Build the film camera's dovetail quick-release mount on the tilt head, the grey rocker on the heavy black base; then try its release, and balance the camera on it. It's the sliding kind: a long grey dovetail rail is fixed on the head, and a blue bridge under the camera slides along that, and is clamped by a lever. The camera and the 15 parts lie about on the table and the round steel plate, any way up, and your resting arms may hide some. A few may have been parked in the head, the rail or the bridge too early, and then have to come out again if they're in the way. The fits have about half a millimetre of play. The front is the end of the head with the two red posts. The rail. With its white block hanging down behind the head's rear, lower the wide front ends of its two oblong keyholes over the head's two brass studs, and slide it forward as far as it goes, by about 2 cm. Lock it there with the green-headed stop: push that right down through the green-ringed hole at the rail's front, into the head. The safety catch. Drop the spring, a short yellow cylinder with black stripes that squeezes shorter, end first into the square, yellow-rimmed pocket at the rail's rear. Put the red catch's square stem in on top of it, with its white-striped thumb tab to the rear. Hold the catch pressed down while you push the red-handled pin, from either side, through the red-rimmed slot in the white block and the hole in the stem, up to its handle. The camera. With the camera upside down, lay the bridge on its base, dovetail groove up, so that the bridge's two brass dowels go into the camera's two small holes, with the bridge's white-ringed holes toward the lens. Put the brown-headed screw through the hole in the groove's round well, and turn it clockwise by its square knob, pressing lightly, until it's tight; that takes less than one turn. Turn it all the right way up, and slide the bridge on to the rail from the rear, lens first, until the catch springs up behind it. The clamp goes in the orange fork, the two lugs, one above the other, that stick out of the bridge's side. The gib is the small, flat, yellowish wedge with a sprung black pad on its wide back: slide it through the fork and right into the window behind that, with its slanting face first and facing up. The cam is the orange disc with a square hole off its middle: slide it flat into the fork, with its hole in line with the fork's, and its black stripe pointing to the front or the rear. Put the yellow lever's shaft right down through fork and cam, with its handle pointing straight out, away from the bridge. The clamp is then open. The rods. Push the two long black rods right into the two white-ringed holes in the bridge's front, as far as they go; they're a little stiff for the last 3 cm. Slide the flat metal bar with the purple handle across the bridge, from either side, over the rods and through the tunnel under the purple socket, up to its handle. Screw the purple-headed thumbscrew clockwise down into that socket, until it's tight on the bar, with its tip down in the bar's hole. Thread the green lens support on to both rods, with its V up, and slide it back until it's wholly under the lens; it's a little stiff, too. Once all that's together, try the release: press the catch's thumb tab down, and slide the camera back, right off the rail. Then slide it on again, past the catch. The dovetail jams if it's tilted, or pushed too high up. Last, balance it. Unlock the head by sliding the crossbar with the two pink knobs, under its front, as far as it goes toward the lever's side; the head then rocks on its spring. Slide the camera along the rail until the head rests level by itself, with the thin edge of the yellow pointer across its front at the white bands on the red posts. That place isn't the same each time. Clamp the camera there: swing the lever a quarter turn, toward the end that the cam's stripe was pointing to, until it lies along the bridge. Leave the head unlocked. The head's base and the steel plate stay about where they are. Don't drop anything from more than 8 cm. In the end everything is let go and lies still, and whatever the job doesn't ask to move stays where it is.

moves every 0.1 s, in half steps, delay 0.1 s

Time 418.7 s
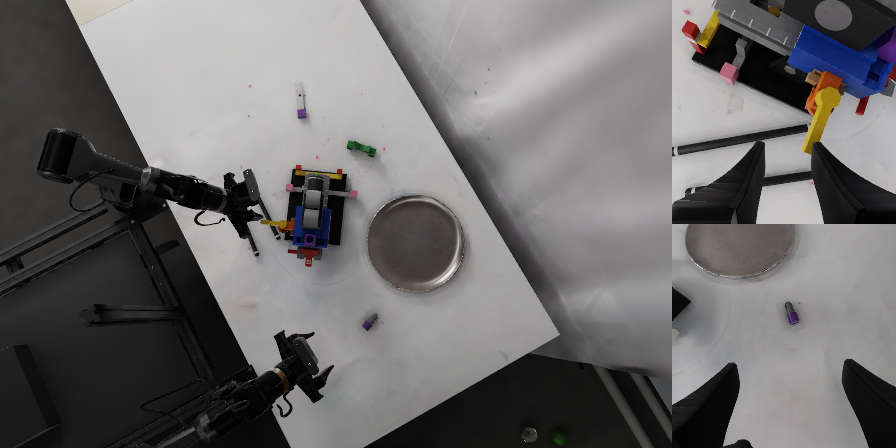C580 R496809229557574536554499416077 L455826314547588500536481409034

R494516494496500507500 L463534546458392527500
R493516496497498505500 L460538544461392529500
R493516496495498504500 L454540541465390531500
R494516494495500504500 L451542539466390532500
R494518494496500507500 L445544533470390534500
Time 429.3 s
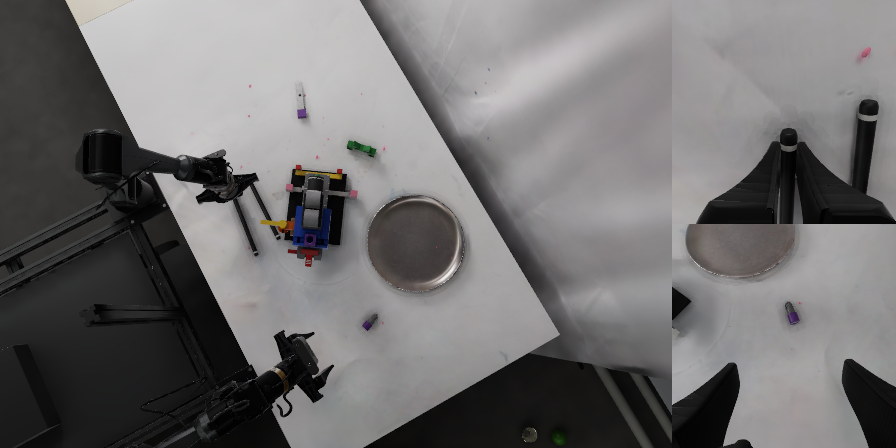C580 R495809229557574536554499416077 L434854329500600500592500538011

R494518494496500507500 L522390505506512490490
R493516496497500505500 L542396507509524480490
R493516496495500504500 L572390510516536468490
R493516496497500505500 L594380511518546460490
R494518494496500507500 L609372510520546456490
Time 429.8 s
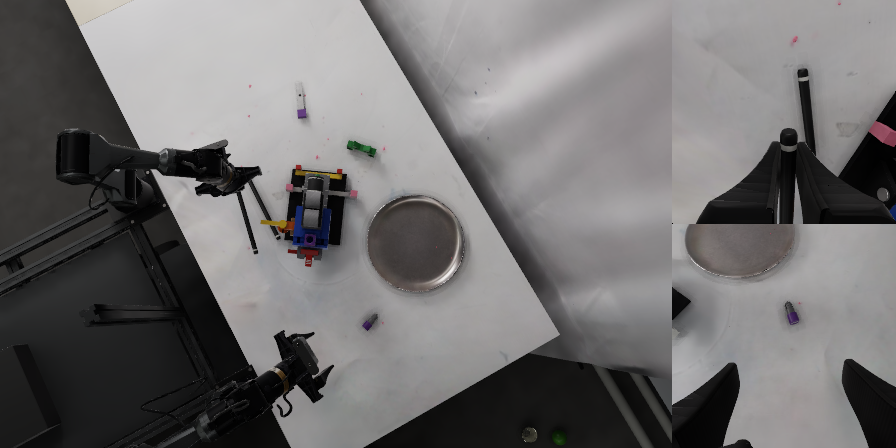C580 R495809229557574536554499416077 L442833330513599503595487527011

R494518494494500506500 L615368511520544456490
R494518494494500506500 L616368514521538459490
R494516494497500505500 L618370518521536459490
R494516494497500505500 L622380524519530462490
R493516496496498507500 L628386532519526462490
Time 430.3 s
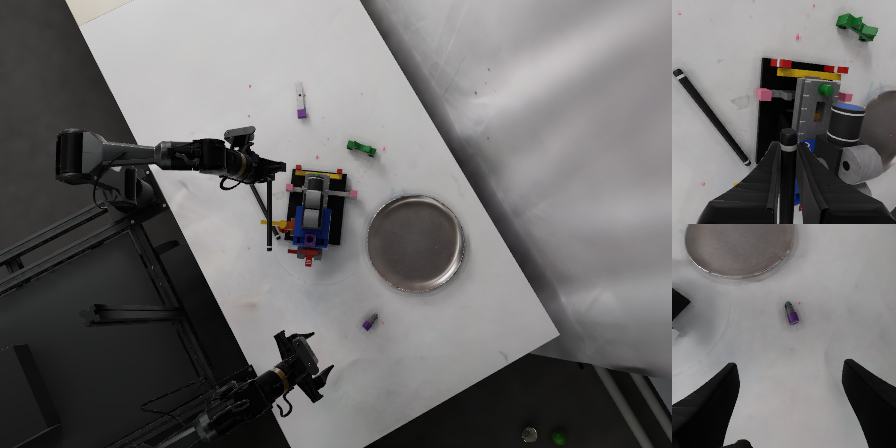C580 R496809229557574536554499416077 L466809331542591506591458497011

R493518496494498506500 L636398544516522463490
R493516496495500504500 L641406551513518464490
R494516494497500505500 L644428566510514465490
R494516494496500507500 L643448577510512466490
R493518496496500507500 L634484593506508473490
